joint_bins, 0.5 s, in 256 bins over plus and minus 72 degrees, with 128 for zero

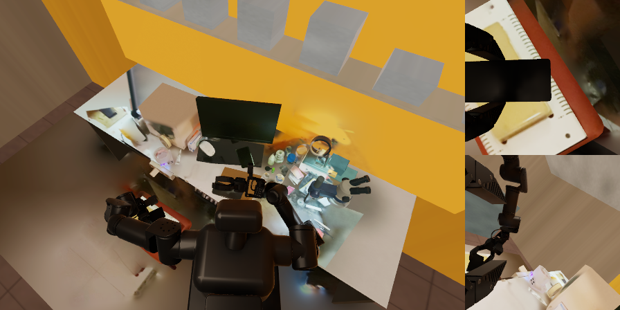R joints -13 -21 26 -110 -67 45 27, 374 137 187, 9 100 0, 70 -6 -71, 100. L joints -57 69 -115 -62 36 8 -32, 283 566 -201, 0 0 -100, -86 -51 0, 76. Camera -182 -6 1334, 53 3 -85, 4 -100 -1

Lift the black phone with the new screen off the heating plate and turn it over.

128 128 128 128 128 128 128 236 113 144 130 104 123 136 114 136
